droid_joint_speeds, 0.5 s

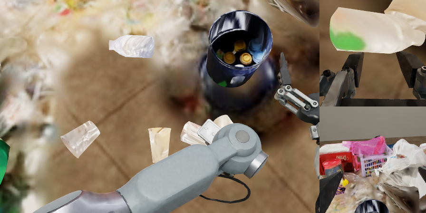R joints -107 69 25 143 13 -9 16, 398 -199 505, 99 5 -9, 5 -100 0, 101. L joints 41 -88 40 -68 -120 -17 -63, 300 -145 21, 7 -17 -98, 72 -67 16, 45. Camera 109 60 1192, 29 -1 -96, -5 -100 0

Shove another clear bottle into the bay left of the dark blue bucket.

[0.00, 0.00, 0.00, 0.00, 0.00, 0.00, 0.00, 0.00, -0.28, 0.10, 0.05, 0.18, -0.02, 0.09, -0.05, 0.57]
